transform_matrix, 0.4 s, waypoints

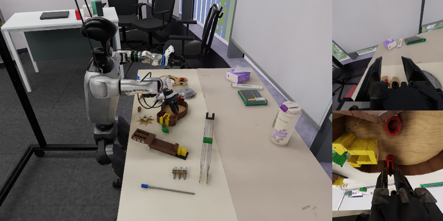R 324 14 44, 37 -19 -91, 45 89 -1, 14. L 373 334 178, 97 20 -14, 15 -94 -29, 44. Camera 257 -963 768, 1 81 -59, 100 -2 0
right matrix: -0.815 0.450 0.366 0.324 0.407 0.893 -0.192 0.014 -0.413 -0.007 -0.911 0.044; gripper: 0.014
left matrix: 0.194 0.151 0.969 0.373 -0.260 -0.945 0.199 0.334 0.946 -0.290 -0.144 0.178; gripper: 0.044

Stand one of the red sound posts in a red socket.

right matrix: -0.811 0.446 0.378 0.325 0.401 0.895 -0.195 0.015 -0.425 -0.006 -0.905 0.036; gripper: 0.000
left matrix: 0.193 0.154 0.969 0.374 -0.259 -0.945 0.201 0.335 0.946 -0.290 -0.142 0.177
